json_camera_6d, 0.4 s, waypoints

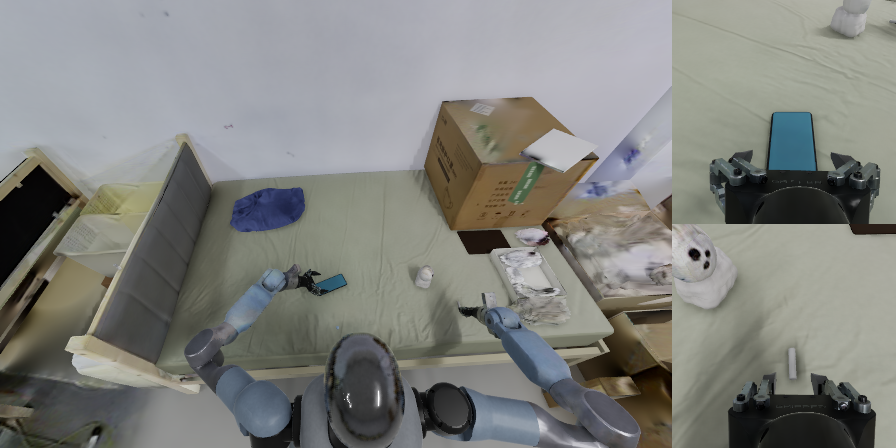R 584 385 1238, 2 17 98, 100 -2 -2, 42. L -58 288 1340, 69 18 70, 41 70 -59, 95. Camera 1261, -2 -64 -77
{"right": {"position": [0.584, 0.385, 1.238], "rotation": [-0.015, -0.985, 0.172, 1.000, -0.018, -0.016], "gripper": 0.042}, "left": {"position": [-0.058, 0.288, 1.340], "rotation": [0.595, -0.694, -0.406, 0.410, 0.697, -0.589], "gripper": 0.095}}

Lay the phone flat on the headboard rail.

{"right": {"position": [0.583, 0.385, 1.238], "rotation": [-0.015, -0.985, 0.173, 1.000, -0.018, -0.016], "gripper": 0.043}, "left": {"position": [-0.059, 0.292, 1.344], "rotation": [0.597, -0.696, -0.399, 0.414, 0.693, -0.590], "gripper": 0.096}}
